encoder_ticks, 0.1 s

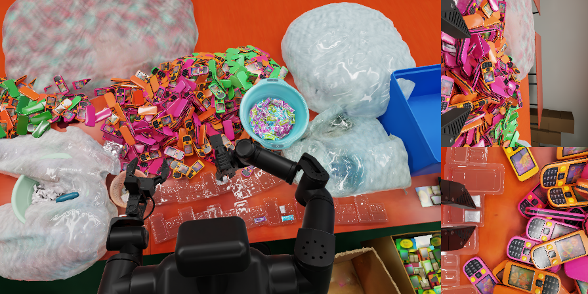R joints -57 -28 75 -82 -137 45 -74, 411 -70 51, 1 1 -100, 19 -98 -1, 31. L joints 23 11 7 -135 10 31 -7, 477 227 214, 95 -14 -26, -15 -99 -1, 108. Camera 28 -31 1261, 40 -2 -92, -10 -99 -2
1404,1729,2898,1112,495,2565,1208,31,2312,2169,2123,517,2162,2396,1973,108

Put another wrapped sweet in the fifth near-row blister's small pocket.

1413,1746,2909,1146,525,2568,1239,30,2312,2169,2123,517,2162,2396,1973,108
